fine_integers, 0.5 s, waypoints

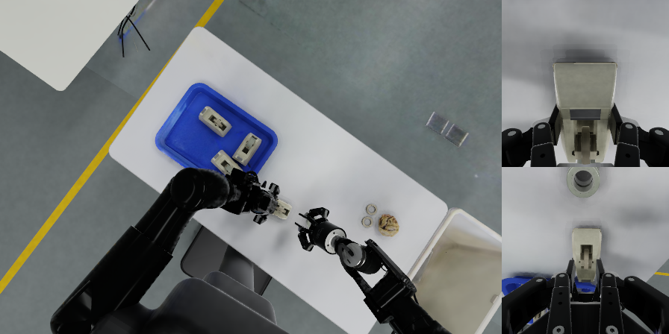R 280 -65 128, -6 42 -91, -99 -14 0, 29. L 264 28 39, 4 -35 -94, 99 14 -1, 50. Camera 306 148 1003, 3 2 -100, 56 -83 0
27951,-6514,12795,-21312,18435,4757,2905,26379,2764,3876,18768,21574,-3532,4967

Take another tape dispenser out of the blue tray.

27966,-6496,12811,-21311,18441,4758,2946,26596,2963,3021,18823,21576,-3434,710
